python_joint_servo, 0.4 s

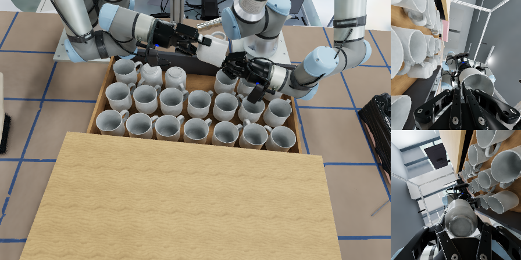R joints 108 -67 144 -244 -32 101, 291 99 257, 25 96 -12, -39 -1 -92, 75. L joints -66 -105 -127 -139 40 89, 293 128 218, -25 -96 12, 17 8 98, 7. Camera 878 14 795, -49 7 -87, 2 100 7
right.servo_j([1.883, -1.178, 2.511, -4.251, -0.561, 1.754])
right.gripper.move(0.075)
left.servo_j([-1.155, -1.829, -2.212, -2.431, 0.698, 1.556])
left.gripper.move(0.007)

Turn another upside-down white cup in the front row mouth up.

right.servo_j([1.830, -1.218, 2.559, -4.225, -0.510, 1.718])
right.gripper.move(0.088)
left.servo_j([-1.126, -1.814, -2.234, -2.388, 0.729, 1.520])
left.gripper.move(0.000)
